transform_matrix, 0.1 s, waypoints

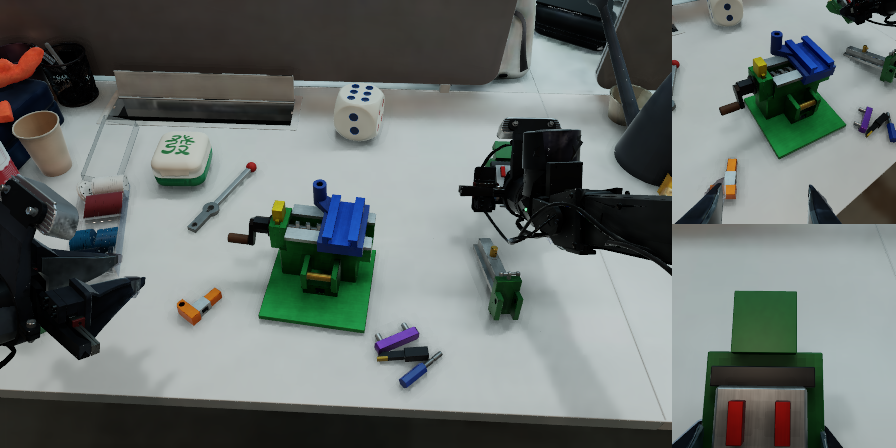R 550 -251 92, 83 1 -56, 2 -100 1, 56. L 252 191 223, 71 -55 -43, -58 -81 8, 43. Camera -32 -36 616, 68 5 -73, 7 -100 0
right matrix: 0.561 0.016 0.828 0.550 0.015 -1.000 0.010 -0.251 0.828 0.007 -0.561 0.092; gripper: 0.056
left matrix: 0.390 -0.581 0.715 0.252 -0.196 -0.811 -0.552 0.191 0.900 0.075 -0.430 0.223; gripper: 0.043

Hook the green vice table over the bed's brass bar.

right matrix: 0.566 0.000 0.824 0.498 -0.001 -1.000 0.000 -0.230 0.824 -0.001 -0.566 0.146; gripper: 0.015
left matrix: 0.389 -0.575 0.719 0.252 -0.185 -0.814 -0.551 0.192 0.902 0.081 -0.424 0.223; gripper: 0.042
